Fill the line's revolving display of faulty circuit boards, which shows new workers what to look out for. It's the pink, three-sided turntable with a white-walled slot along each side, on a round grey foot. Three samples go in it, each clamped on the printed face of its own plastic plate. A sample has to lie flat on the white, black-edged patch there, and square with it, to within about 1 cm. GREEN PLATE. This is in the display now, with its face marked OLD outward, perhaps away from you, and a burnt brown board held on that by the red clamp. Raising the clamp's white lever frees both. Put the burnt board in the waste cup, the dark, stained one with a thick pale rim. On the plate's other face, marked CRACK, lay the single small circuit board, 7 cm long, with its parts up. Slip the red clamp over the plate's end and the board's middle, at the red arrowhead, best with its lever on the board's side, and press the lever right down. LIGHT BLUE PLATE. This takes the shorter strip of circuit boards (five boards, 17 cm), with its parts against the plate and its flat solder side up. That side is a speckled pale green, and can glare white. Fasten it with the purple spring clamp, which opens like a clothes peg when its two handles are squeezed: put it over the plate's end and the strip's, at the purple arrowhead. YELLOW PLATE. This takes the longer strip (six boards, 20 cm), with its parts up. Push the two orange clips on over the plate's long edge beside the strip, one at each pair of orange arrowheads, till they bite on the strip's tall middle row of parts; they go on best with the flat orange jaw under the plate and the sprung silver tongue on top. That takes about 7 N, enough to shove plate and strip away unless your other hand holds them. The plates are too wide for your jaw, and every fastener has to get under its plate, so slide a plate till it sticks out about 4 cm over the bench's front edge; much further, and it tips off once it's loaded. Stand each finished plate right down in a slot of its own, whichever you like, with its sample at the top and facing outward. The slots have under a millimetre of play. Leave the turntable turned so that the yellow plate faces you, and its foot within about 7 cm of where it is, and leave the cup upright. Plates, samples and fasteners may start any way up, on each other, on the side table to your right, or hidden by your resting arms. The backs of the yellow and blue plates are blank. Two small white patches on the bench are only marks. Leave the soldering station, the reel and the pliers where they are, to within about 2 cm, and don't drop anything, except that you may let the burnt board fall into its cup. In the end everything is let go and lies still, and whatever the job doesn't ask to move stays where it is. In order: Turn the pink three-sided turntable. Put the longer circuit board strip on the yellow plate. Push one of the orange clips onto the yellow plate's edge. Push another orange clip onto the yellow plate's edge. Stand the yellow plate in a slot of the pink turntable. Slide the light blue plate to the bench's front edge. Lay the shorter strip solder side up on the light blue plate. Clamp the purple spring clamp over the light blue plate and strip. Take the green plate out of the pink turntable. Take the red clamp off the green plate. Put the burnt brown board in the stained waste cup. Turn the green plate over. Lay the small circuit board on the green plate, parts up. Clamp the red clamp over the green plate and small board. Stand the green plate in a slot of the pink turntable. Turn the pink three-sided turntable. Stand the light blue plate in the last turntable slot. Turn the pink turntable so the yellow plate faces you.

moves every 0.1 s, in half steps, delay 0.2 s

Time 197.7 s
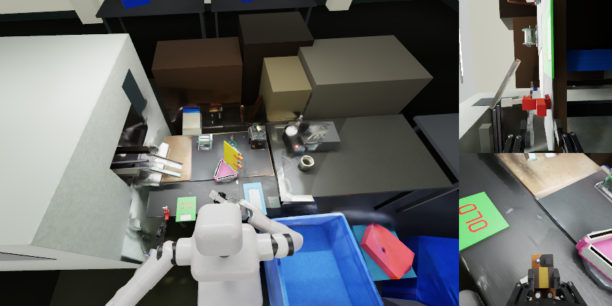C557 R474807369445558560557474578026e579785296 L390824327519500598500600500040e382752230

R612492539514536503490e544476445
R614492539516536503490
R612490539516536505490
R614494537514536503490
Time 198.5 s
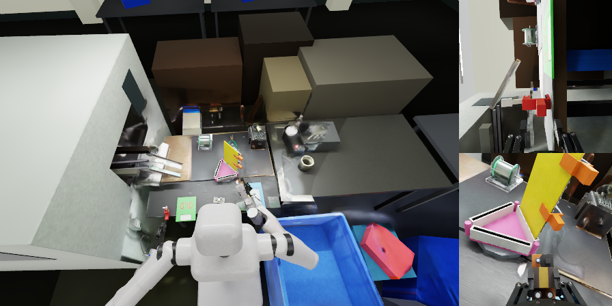C557 R521800388484535592590467528026e590779275 L390824327519500598500600500040e382752230

R612492535516538505490
R614492535516538505490
R614490537518538505490
R614492535518540505490
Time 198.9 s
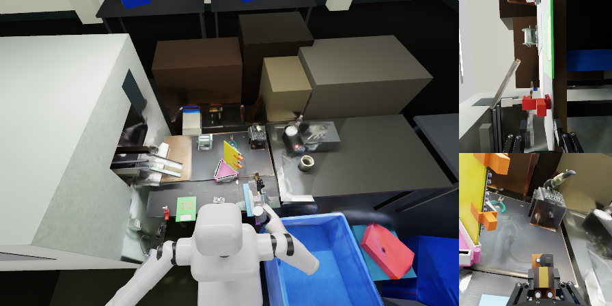C557 R544797396509524597595469499026e588779271 L390824327519500598500600500040e382752230

R614490537518540505490e460528505
R614488537520540505490
R616488537520542505490
R614490537520542503490
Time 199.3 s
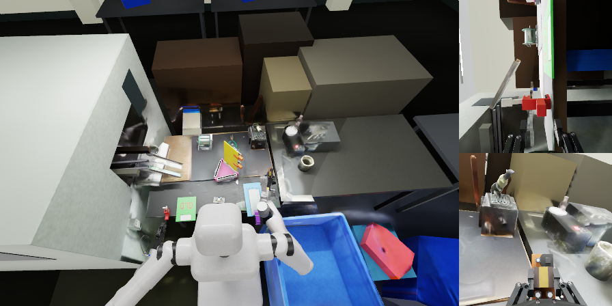C557 R567795403535512593591474469026e582784273 L390824327519500598500600500040e382752230

R614488537522542503490
R614490535524542505490
R614490535526544506490
R598494532522538503490
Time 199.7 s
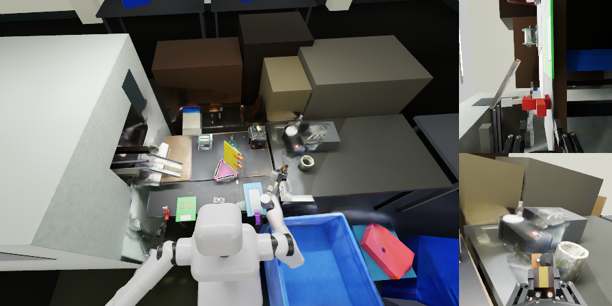C557 R590794410561501579578484440026e574788282 L390824327519500598500600500040e382752230

R580494529520532503490
R569494524518530501490e458504569
R565496522518528501490e457498571
R537500514510516503490
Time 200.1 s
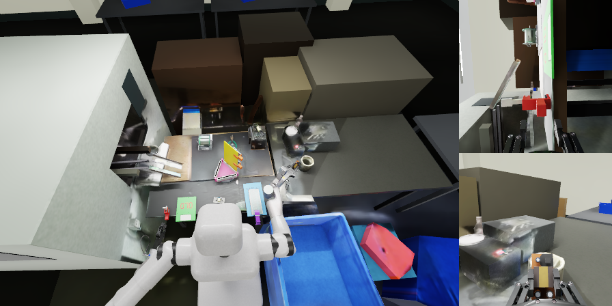C557 R607793415578491562561495421026e567790294 L390824327519500598500600500040e382752230

R514498507502506502490
hold
hold
hold
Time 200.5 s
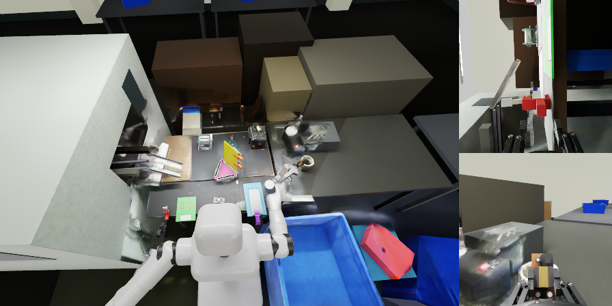C557 R612793417583490556556499417026e564790302 L390824327519500598500600500040e382752230

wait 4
R525498518
R548496535
R564492540
R560492538
R542492527
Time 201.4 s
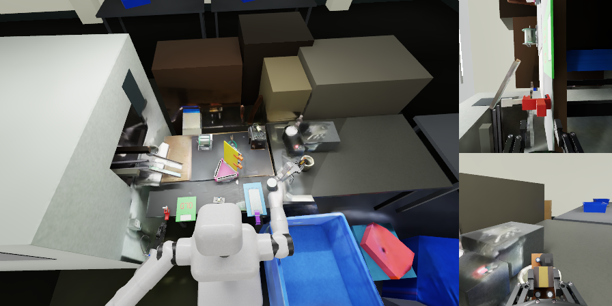C557 R619793422582491556556499417026e565788306 L390824327519500598500600500040e382752230

R535498520
R531504520
R531506518
R525504514
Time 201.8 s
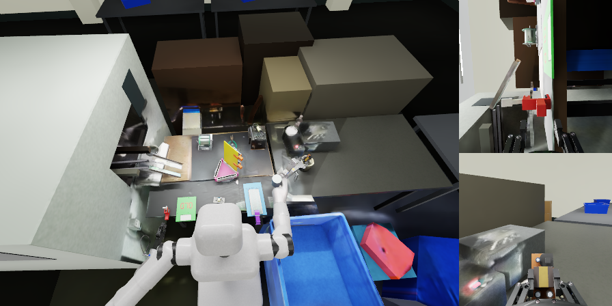C557 R626793427583491556556499417026e567785312 L390824327519500598500600500040e382752230

R516508507
R508512502
R504514500
R500516500
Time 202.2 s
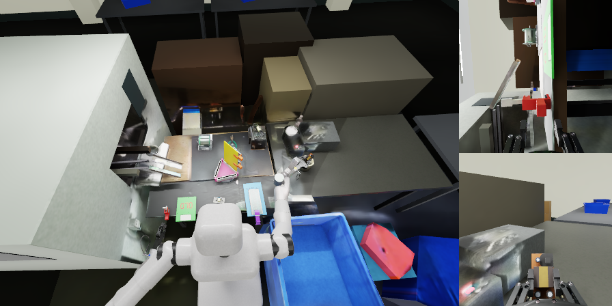C557 R629795428583490555555499417026e567784315 L390824327519500598500600500040e382752230

R498516502
R498516504
R498510504
R496504502500498498521
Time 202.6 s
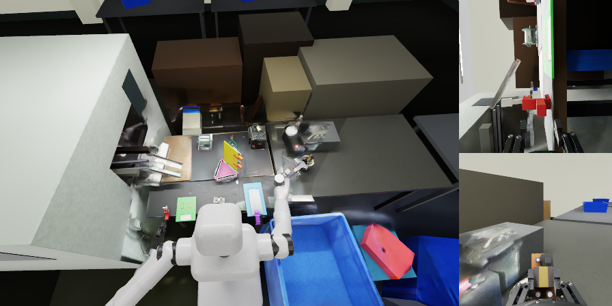C557 R630798428583490555555500417026e567783315 L390824327519500598500600500040e382752230

R496500502500498498521
R498502500500498500519
R498504500500500500505
hold
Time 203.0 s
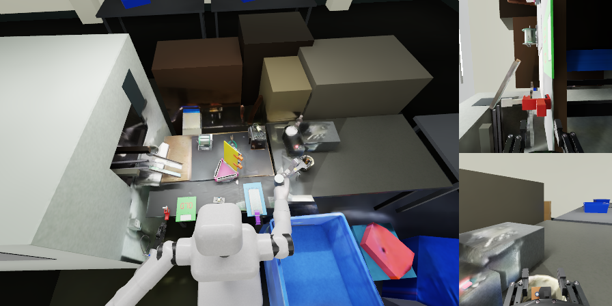C557 R629798429583490555556500417045e566783316 L390824327519500598500600500040e382752230

hold
hold
hold
hold
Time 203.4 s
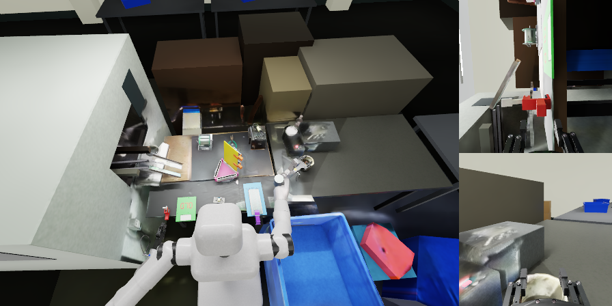C557 R629798428583490555556500417045e566784314 L390824327519500598500600500040e385754228

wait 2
R467474478 L546512499498486500500
R435448456 L590522496498470500500
R448464467 L615522491500466496500
R481496485 L607518495502468496500
R500506494 L562508500502480496500
L522502501500494496500
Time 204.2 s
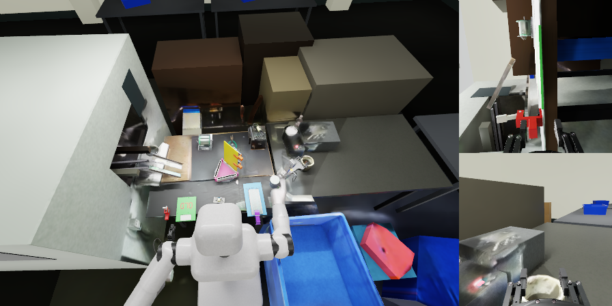C557 R621791423583490555556500417045e566787308 L407828325500501600498600499040e394758223

hold
hold
hold
hold
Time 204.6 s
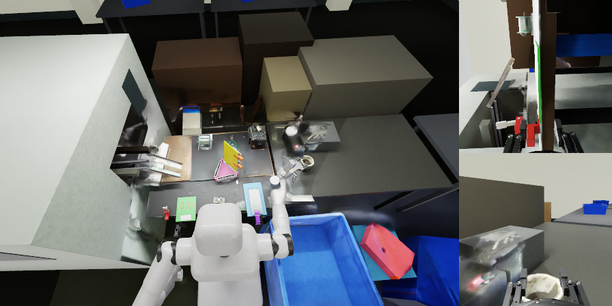C557 R621792423583490555556500417045e566787308 L412829325495501600500600499040e401762221

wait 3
L499500520
L498500536
L497496542
L498496526
L499496522
L499498522
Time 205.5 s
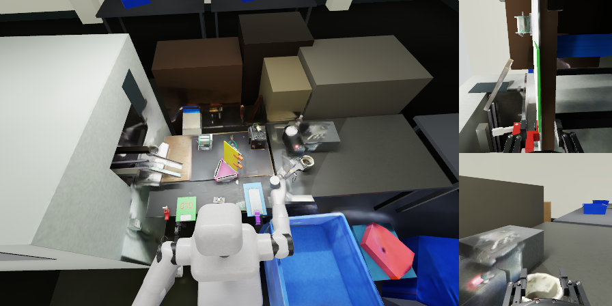C557 R621792423583490555555500417045e566787308 L412829331495502600500600499040e400764222

L499498522
L499498518
L499498518
L499498518
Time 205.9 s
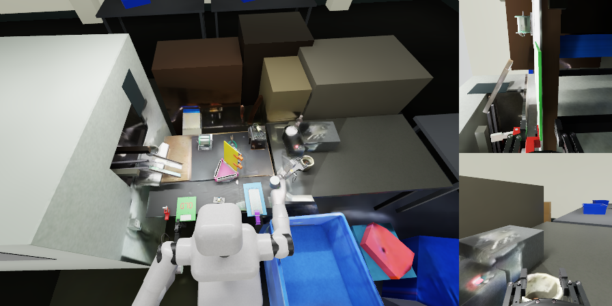C557 R621792423583490555555500417045e566787308 L411829335495502600500600498040e400765224

L499498518
L499498512
L500498506502500500460
L500500502502500500460
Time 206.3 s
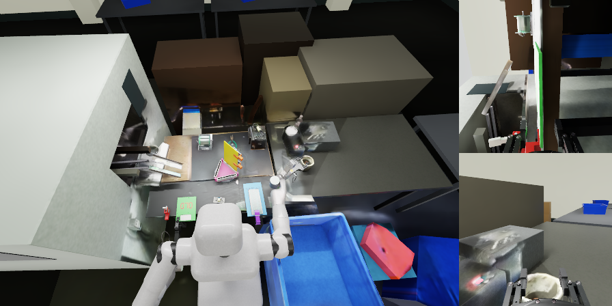C557 R621792423583490555555500417045e566787308 L411829337495501600500600499040e400767225

L500500502502498500472
L502500502500498500492
hold
hold
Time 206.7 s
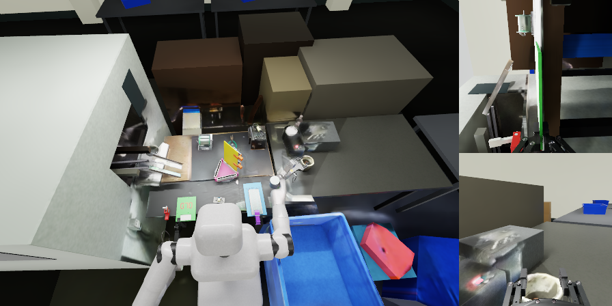C557 R621792423583490555555500417045e566787308 L411829338494501600500600499004e400767225

hold
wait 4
R470504492488478499513 L500464500
R441508482476456497513 L500430500
R426512467472448492509 L504442504500500474497
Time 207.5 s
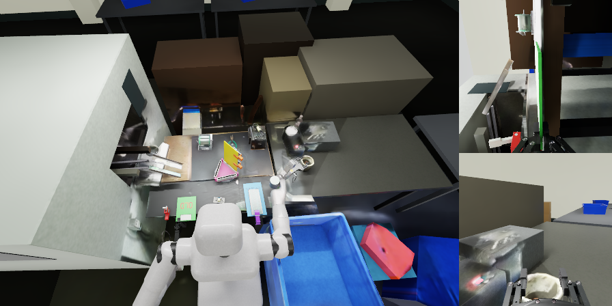C557 R619792423580492560560498420049e568787303 L411827338494501600500600499004e399766224

R420516463472448492500 L510474507497500450497
R412518462473446490500 L513486511498500442497
R410516462473446490500 L511486511500500440497
R406520458473446490500 L509486511500498440497
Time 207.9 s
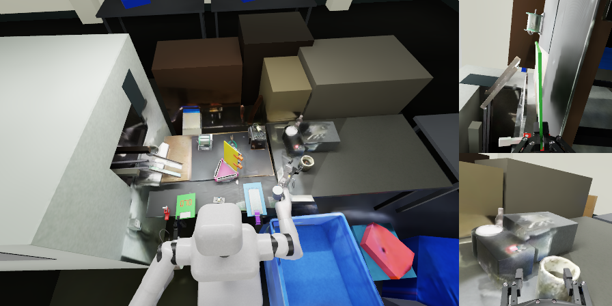C557 R602794418552503586585482450057e580785284 L413820339494505600530595497004e397760222

R403516456475446488500 L509486509498498440497
R399518454475448488500 L509484509498498440497
R397518453475448488500 L508484506500498442497
R395518455475448490500 L508486506502498442497
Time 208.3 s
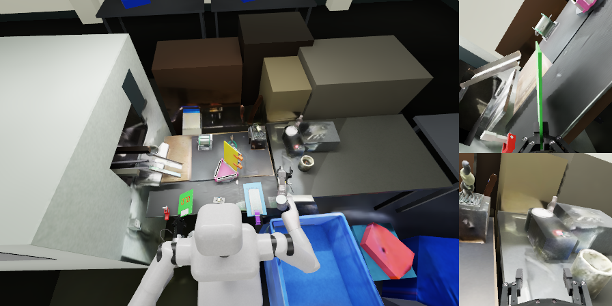C557 R582798410517519597595471489057e593775271 L415818341495509599569572497004e396759222

R395518455475450490500 L508488504500498440497
R395516455477452491500 L508488504500498440497
R393516455477454491500 L510486505502496440497
R393518453476456493500e524472526 L510488503502496440497
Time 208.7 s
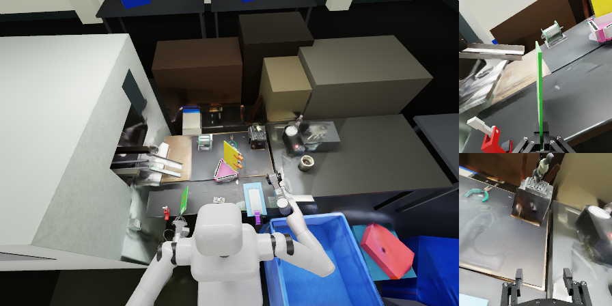C557 R562801402488533593592468524057e602766269 L416816342497511599591541499004e395757222

R390514457478456493500e518480535 L512490501502498440497
R392512459480456493500 L512492501502498442497
R394510461480458493500 L512494501502496442497
R394508463482460493500 L514494501504496440497
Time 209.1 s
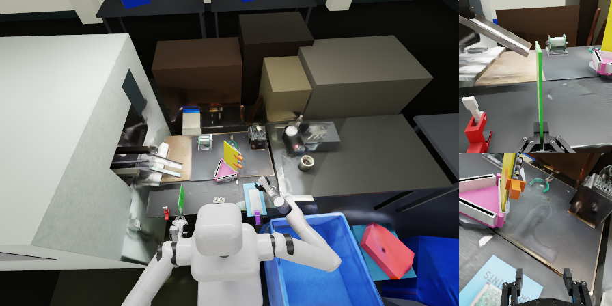C557 R540806392462550578577471556057e607760275 L418815342498512599600497502004e391756224

R392504465484460495500 L516496499504496440497
R392504465482460495500 L516500499504496442497
R392506467482460495500 L518502499505496444497
R390504471484462495500 L518504497505496444497e508516502
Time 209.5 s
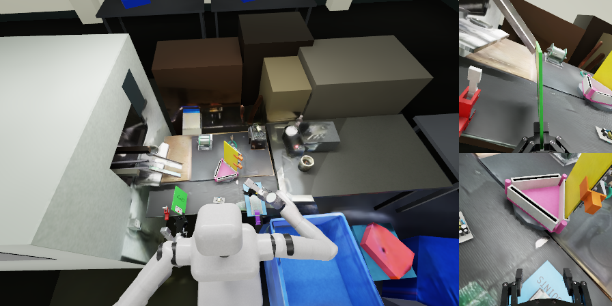C557 R516810381444564552553480582057e605762288 L420815342499511599586449507004e387757228

R390506471486464497500 L518508497505496444497e523518489
R399504474488466497500 L516510495505494444497
R411504476488470497500 L520514495507494444497
R425502481490476497500 L524518496508492442497
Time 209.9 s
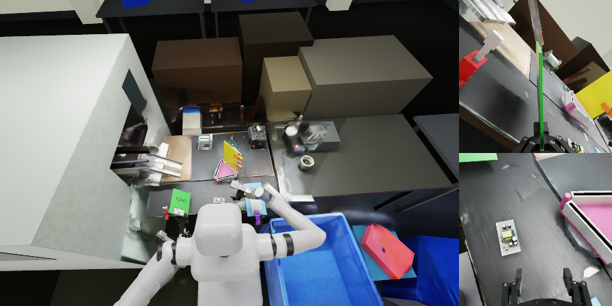C557 R496813373436571527529490595057e598768303 L424816341499507600557418507004e389760228

R433504482492478499500 L524522496508492442497
R437506482492480499500 L522518495509492452497
R437508482492480498500 L516518497506494464497e549526487
R461504490496488498500 L516518497506494466497
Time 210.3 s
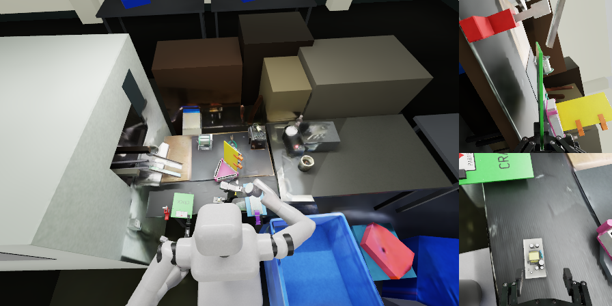C557 R484815369433573513515497599057e591770313 L429820340497503600524403504004e396765226

R486498501 L512516497506494466497
L508510499503496482497
hold
hold
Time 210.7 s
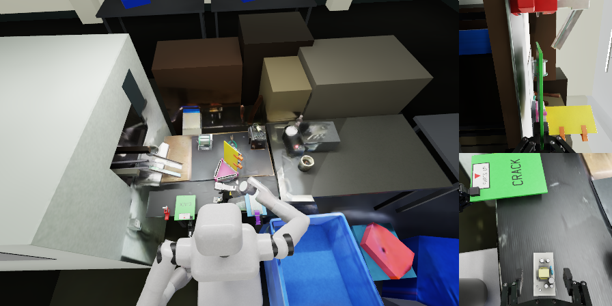C557 R477815367433574506509499600057e586771318 L433823339494500600500400500004e404770224

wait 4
L500510500
L500516500502498500497
L502518500
L502518500
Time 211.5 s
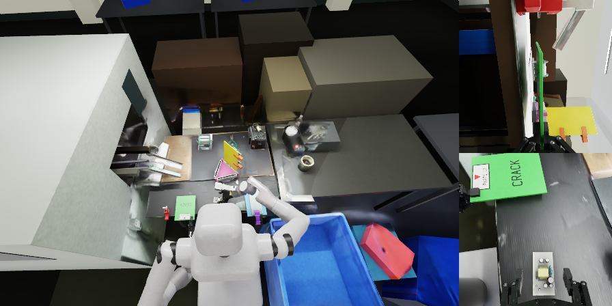C557 R477815367433574506508499600057e586771318 L432825339493499600501400500004e406771225

L502514500
L502514500
L502514500
L500512500
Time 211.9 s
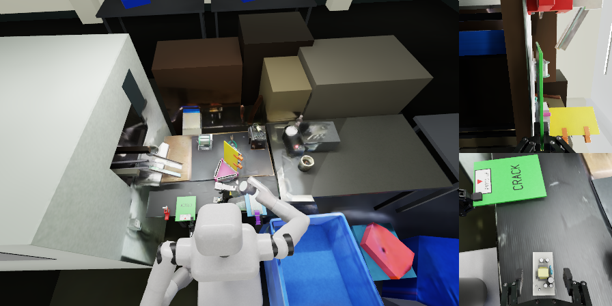C557 R477815367433574506508499600057e586771318 L433828339493499600501400499004e407773226

L500504500500498498527
L500500500500498498527
L500500500500500500522
L500500500500500500506
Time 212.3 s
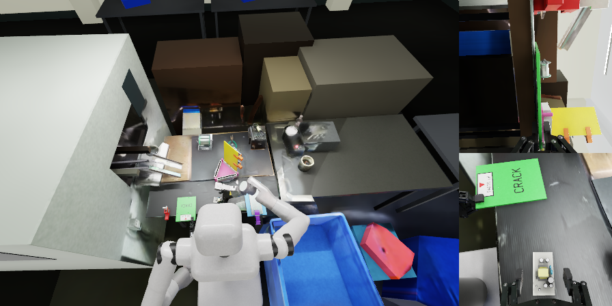C557 R477815367433574506508499600057e586771318 L433829339492499600500400499024e408774226

hold
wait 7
R494518502
R490530505
R490534503
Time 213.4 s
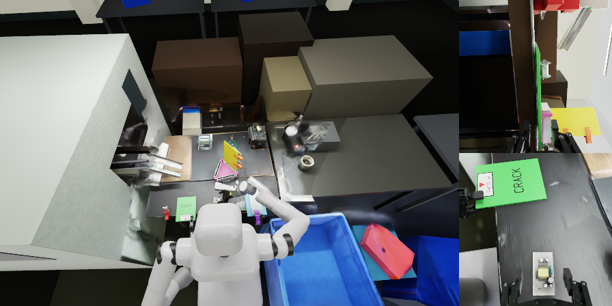C557 R477816367434574507508499600057e586772318 L433829339492499600500400499030e408774226

R492524503
R496520500
R498518500
R498518498
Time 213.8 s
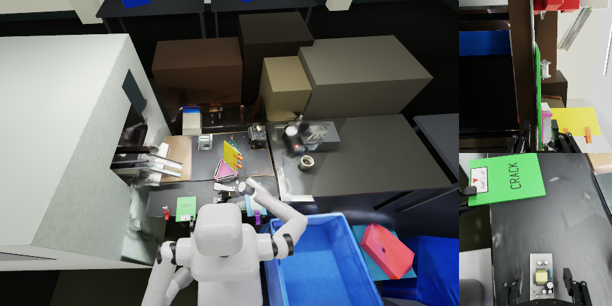C557 R475821368434574506508499600057e584773318 L433829339492499600500400499030e408774226

R498516498
R498516498
R500516500498502500500
R500514500
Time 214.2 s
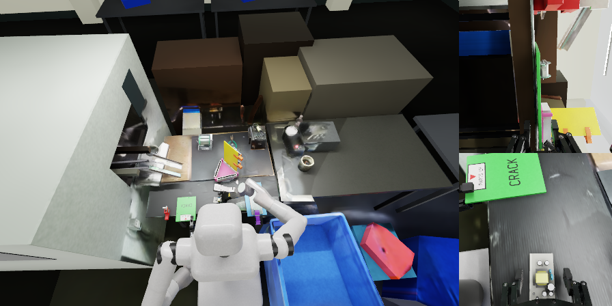C557 R475824368434574506508499600057e583774318 L433829339492499600500400499030e408774226

R500506498500500500460
R498502498500500500460
R500500498500500500460
R500500498500500502472
